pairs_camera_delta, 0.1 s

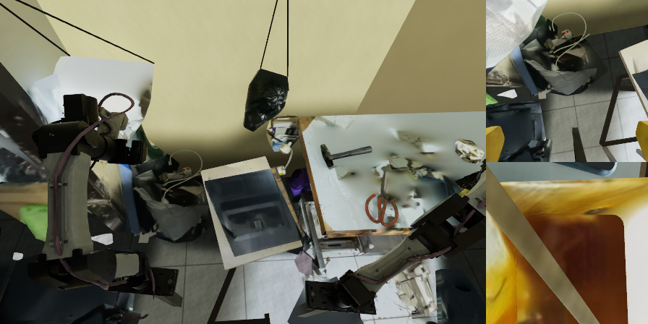R 730 121 837, 41 49 77, 20 78 -60, 73. L -334 -26 738, 2 7 100, 100 6 -2, 94. Camera 916, 2 -55 -83

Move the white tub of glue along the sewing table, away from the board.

R: position x=+7 y=-15 z=+8 rotation rx=+4.9 ry=+1.4 rz=-2.6 grip=-41 | L: position x=+0 y=+0 z=+0 grip=+1
